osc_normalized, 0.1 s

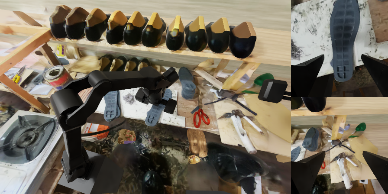R 354 -319 274, 74 -3 -67, -2 -100 1, 86. L 339 76 62, 20 -4 -98, -20 -98 0, 86. Camera 3 36 591, 58 16 -80, 26 -97 -1

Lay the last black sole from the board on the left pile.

[0.000, 0.000, 0.000, 0.000, 0.000, 0.000, -1.00, 0.000, 0.002, -0.059, 0.000, 0.000, 0.000, -1.00]
